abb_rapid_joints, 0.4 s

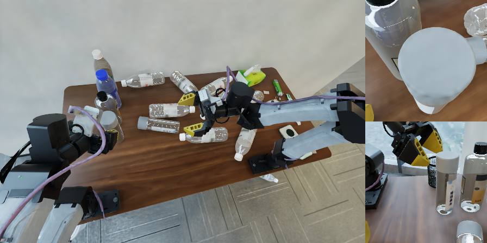R joints 49 86 35 44 -37 -5, 187 9 215, 5 99 -10, 100 -5 1, 93. L joints -12 31 29 -38 13 10, 209 282 168, 68 -38 -62, -48 -88 1, 81. Camera -69 145 687, 43 -23 -87, -24 -96 13
T_ROB_R: MoveAbsJ [49.4,86.1,34.9,44.4,-37.5,-4.8], vmax, fine, tool0;
T_ROB_R: g_MoveTo 93.1;
T_ROB_L: MoveAbsJ [-12.0,31.1,29.2,-37.8,13.5,10.2], vmax, fine, tool0;
T_ROB_L: g_MoveTo 81.3;

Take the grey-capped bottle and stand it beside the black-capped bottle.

T_ROB_R: g_MoveTo 93.7;
T_ROB_L: MoveAbsJ [-7.5,30.6,42.6,-51.6,17.8,13.9], vmax, fine, tool0;
T_ROB_L: g_MoveTo 94.0;
